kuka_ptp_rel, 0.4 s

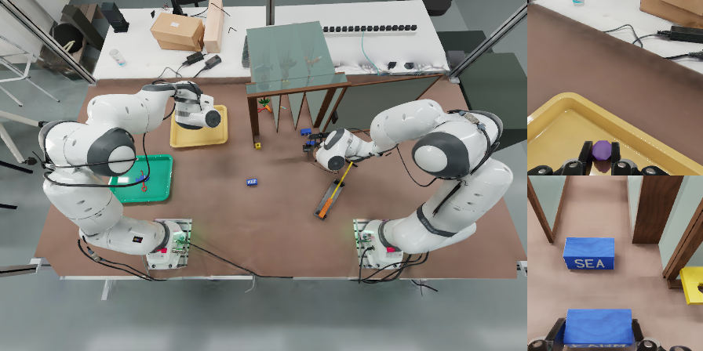R joints 16 25 16 -131 -127 154 143, 492 -236 22, 63 7 -77, 12 -99 1, 56. L joints -12 24 -8 -119 84 136 -129, 654 407 134, 60 49 -63, 64 -77 1, 17. Camera -33 28 1051, 32 1 -95, -1 -100 -2

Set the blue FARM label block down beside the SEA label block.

R: PTP_REL {A1 0.23, A2 -0.01, A3 -0.22, A4 0.06, A5 0.08, A6 0.12, A7 -0.04}
R: GRIP(15.2)
L: GRIP(0.0)
